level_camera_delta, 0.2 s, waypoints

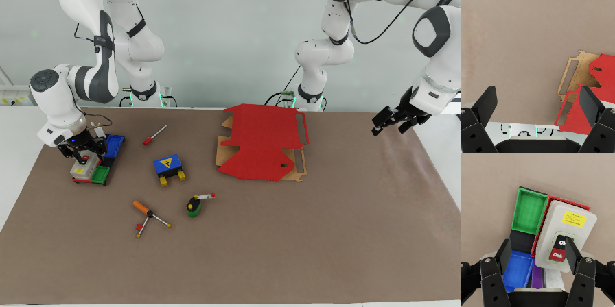R -456 802 559, -1 100 -1, -98 -1 -18, 70. L 481 579 526, -8 99 8, -98 -6 -18, 88. Camera 891, 3 80 60, 100 -4 0

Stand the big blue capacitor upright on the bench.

R537498504501472499505
